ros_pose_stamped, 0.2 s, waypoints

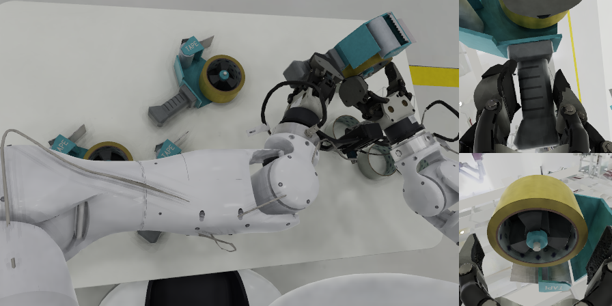R 477 -228 236, 92 40 -5, -39 91 14, 114. L 454 -114 265, 86 -46 -22, -14 20 -97, 36. Camera 161 205 848, 24 -25 -94, -6 -97 24
right_pose: {position: {x: 0.4765, y: -0.2279, z: 0.2364}, orientation: {x: -0.098, y: 0.718, z: 0.187, w: 0.663}}
right_gripper: {position: 0.1137}
left_pose: {position: {x: 0.4543, y: -0.1142, z: 0.2653}, orientation: {x: -0.363, y: 0.691, z: -0.518, w: 0.350}}
left_gripper: {position: 0.0357}

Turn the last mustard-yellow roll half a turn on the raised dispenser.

right_pose: {position: {x: 0.4660, y: -0.2336, z: 0.2367}, orientation: {x: -0.098, y: 0.718, z: 0.187, w: 0.663}}
right_gripper: {position: 0.1149}
left_pose: {position: {x: 0.4544, y: -0.1141, z: 0.2652}, orientation: {x: -0.363, y: 0.690, z: -0.519, w: 0.350}}
left_gripper: {position: 0.0000}
